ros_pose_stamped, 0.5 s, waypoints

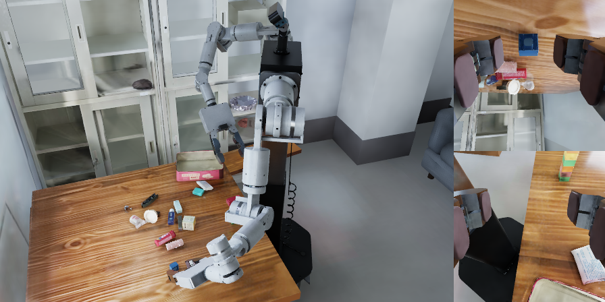R 199 52 177, -43 62 -65, 84 53 -5, 101. L 340 655 50, 53 -54 -66, 73 68 2, 74. Base. Camera 18 1722 1367, 10 -82 -56, -99 -12 0
right_pose: {position: {x: 0.1986, y: 0.0517, z: 0.1775}, orientation: {x: -0.448, y: -0.790, z: -0.180, w: 0.377}}
right_gripper: {position: 0.1010}
left_pose: {position: {x: 0.3401, y: 0.6554, z: 0.0497}, orientation: {x: 0.367, y: 0.833, z: -0.156, w: 0.384}}
left_gripper: {position: 0.0737}
base: {forward: 0.0000, left: 0.0000, turn_left: 0.000}

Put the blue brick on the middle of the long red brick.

right_pose: {position: {x: 0.1986, y: 0.0518, z: 0.1775}, orientation: {x: -0.448, y: -0.790, z: -0.181, w: 0.377}}
right_gripper: {position: 0.1007}
left_pose: {position: {x: 0.3415, y: 0.6622, z: 0.1313}, orientation: {x: 0.545, y: 0.764, z: -0.063, w: 0.338}}
left_gripper: {position: 0.0740}
